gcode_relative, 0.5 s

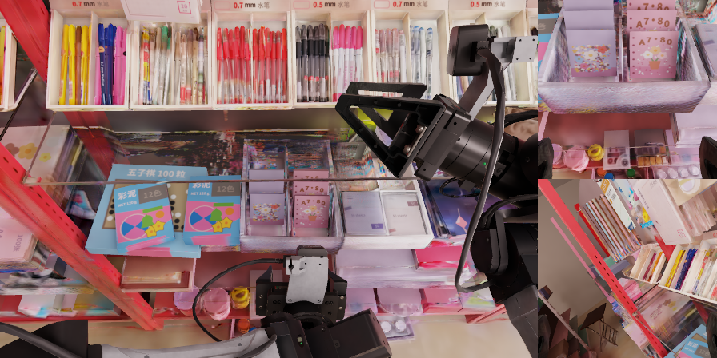R 274 -86 467, 44 88 17, 80 -30 -53, 97. L 223 -50 125, 86 -2 -51, -2 -100 -1, 89. Camera 5 8 712, 57 -2 -82, -2 -100 1

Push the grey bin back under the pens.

M2
